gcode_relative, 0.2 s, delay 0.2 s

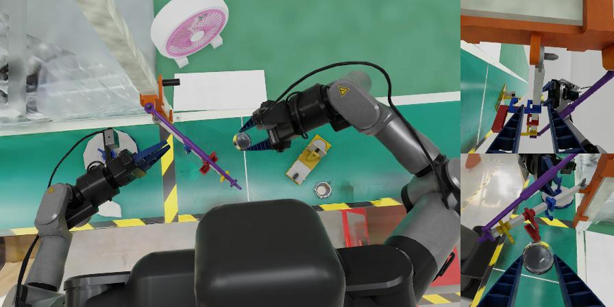R 322 -55 208, -18 76 -62, 98 21 -3, 44. L 324 154 180, 48 -88 -1, 10 4 99, 33. Camera 129 3 1147, 17 -1 -99, -8 -100 0

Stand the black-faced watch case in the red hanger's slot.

T1 G91 G1 X-11.3 Y38.5 Z34.1 A6.1 B3.6 C0.4 S0.0
T2 G91 G1 X0.0 Y0.0 Z0.0 A0.0 B0.0 C0.0 S33.9
